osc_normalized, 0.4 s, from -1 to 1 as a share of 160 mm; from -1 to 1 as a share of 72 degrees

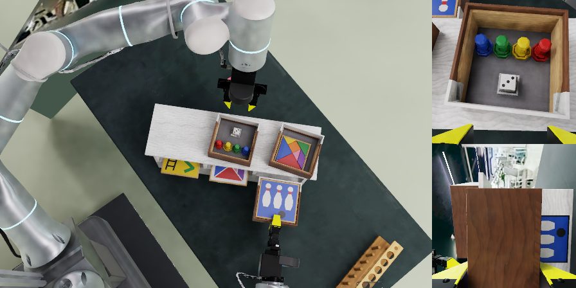R 613 -272 113, 70 71 0, 0 0 -100, 46. L 716 55 253, -20 -21 -96, -71 70 0, 50. Camera 362 -313 1533, 17 23 -96, 81 -59 0

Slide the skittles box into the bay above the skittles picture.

[0.190, 0.201, 0.000, 0.000, 0.000, 0.000, 1.00, 0.000, 0.000, 0.000, 0.000, 0.000, 0.000, -0.18]
